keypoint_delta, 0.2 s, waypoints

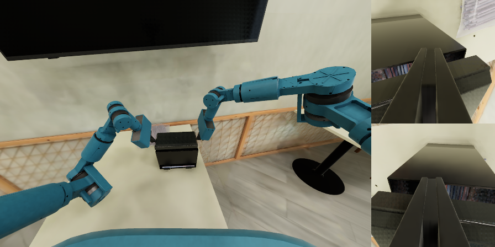R 78 485 541, -21 96 16, 6 18 -98, 0. L -184 487 521, 24 89 38, -6 -38 92, 0. Base. Camera 684, 0 58 82, 100 0 0

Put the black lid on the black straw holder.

R500500500
